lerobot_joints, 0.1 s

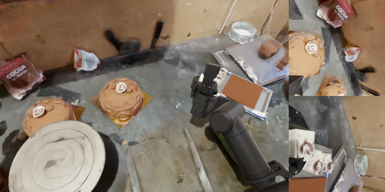R joints -23 -23 14 -101 -56 39 -64, 623 -337 79, 76 -45 -47, -51 -86 1, 57. L joints -5 53 35 -122 32 79 -45, 477 447 218, 75 -31 -58, -37 -93 1, 108. Camera 148 30 709, 57 -9 -82, -16 -99 0
{"right_j1.pos": -23.2, "right_j2.pos": -23.2, "right_j3.pos": 13.5, "right_j4.pos": -101.5, "right_j5.pos": -56.4, "right_j6.pos": 38.9, "right_j7.pos": -64.2, "right_grip.pos": 53, "left_j1.pos": -4.5, "left_j2.pos": 52.7, "left_j3.pos": 35.0, "left_j4.pos": -122.4, "left_j5.pos": 32.1, "left_j6.pos": 79.1, "left_j7.pos": -44.7, "left_grip.pos": 100}

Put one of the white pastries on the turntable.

{"right_j1.pos": -25.1, "right_j2.pos": -25.2, "right_j3.pos": 11.2, "right_j4.pos": -107.5, "right_j5.pos": -62.5, "right_j6.pos": 46.0, "right_j7.pos": -66.3, "right_grip.pos": 51, "left_j1.pos": -4.5, "left_j2.pos": 52.7, "left_j3.pos": 35.0, "left_j4.pos": -122.4, "left_j5.pos": 32.1, "left_j6.pos": 79.1, "left_j7.pos": -44.7, "left_grip.pos": 100}
